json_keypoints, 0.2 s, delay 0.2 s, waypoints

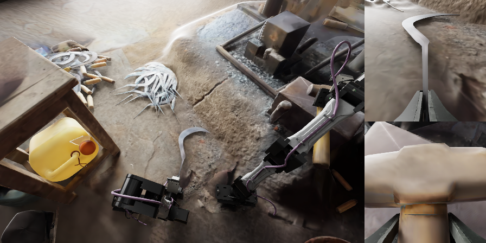R 266 -577 393, 59 -37 -72, -49 -87 4, 40. L 94 30 32, 90 -33 -27, -33 -94 8, 4. Camera -141 17 939, 54 -3 -84, -7 -100 -1
{"right": {"points": [195.5, -533.5, 479.4, 280.6, -551.2, 391.4, 251.1, -603.7, 394.0]}, "left": {"points": [-14.2, 70.6, 64.7, 90.1, 19.0, 33.2, 98.0, 41.8, 31.3]}}

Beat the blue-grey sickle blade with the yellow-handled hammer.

{"right": {"points": [214.6, -546.3, 463.5, 293.9, -573.8, 377.1, 285.8, -592.1, 377.8]}, "left": {"points": [-10.2, 81.5, 58.3, 94.4, 34.8, 21.1, 101.0, 53.7, 21.3]}}
